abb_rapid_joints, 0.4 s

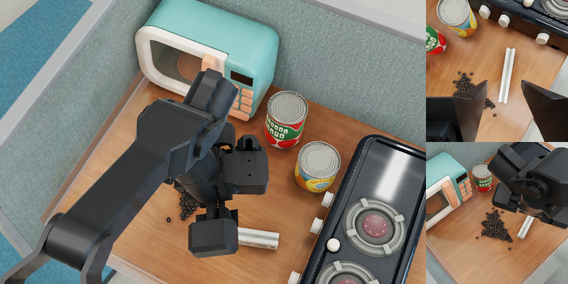R joints 4 91 68 -56 17 64, 320 -26 103, 20 -29 -94, -87 -49 -3, 48. Camera 11 -173 853, 45 25 -86, 49 -87 0
MoveAbsJ [4.4,91.0,67.7,-55.9,17.4,63.6], vmax, fine, tool0;
g_MoveTo 48.1;

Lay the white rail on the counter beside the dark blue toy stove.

MoveAbsJ [2.3,97.5,64.6,-52.0,15.3,71.0], vmax, fine, tool0;
g_MoveTo 44.3;
